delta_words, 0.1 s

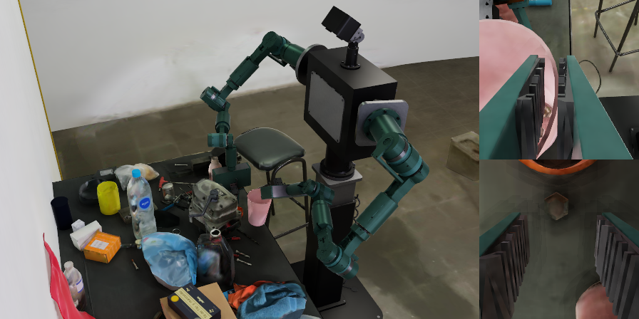R -30 1357 1677, 2 100 -2, -95 1 -32, 34. L 117 1227 1556, -38 64 67, 92 19 34, 8. Camera 1391, 0 56 83, 100 0 0

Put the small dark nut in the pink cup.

R right 1 down 2 near 2 tipaway 0 close 6 L right 0 tipaway 0 close 5
